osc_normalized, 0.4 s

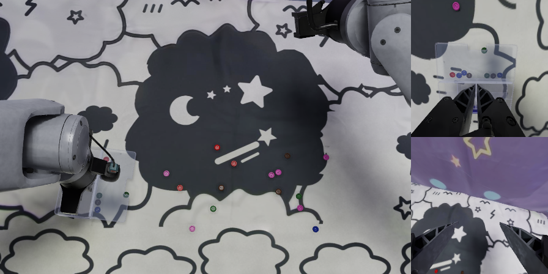R 553 -196 209, 55 9 -83, 18 -98 2, 78. L 326 207 22, 1 0 -100, -99 11 -1, 2. Camera 154 4 865, 29 -1 -96, 0 -100 1

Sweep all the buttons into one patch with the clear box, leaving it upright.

[0.000, 0.000, 0.000, 0.000, 0.000, 0.000, -1.00, -0.037, -0.352, -0.003, 0.000, 0.000, 0.000, 1.00]
